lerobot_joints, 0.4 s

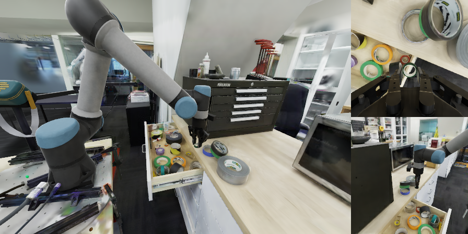R joints -202 -68 110 -131 -90 -33, 562 -84 96, 0 1 -100, 19 -98 -1, 29. Camera 194 -533 462, 43 83 -36, 89 -45 2
{"j1.pos": -202.3, "j2.pos": -68.4, "j3.pos": 109.5, "j4.pos": -131.1, "j5.pos": -89.8, "j6.pos": -33.3, "grip.pos": 34}

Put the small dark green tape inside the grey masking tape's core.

{"j1.pos": -210.4, "j2.pos": -60.2, "j3.pos": 95.3, "j4.pos": -125.0, "j5.pos": -89.8, "j6.pos": -41.4, "grip.pos": 0}
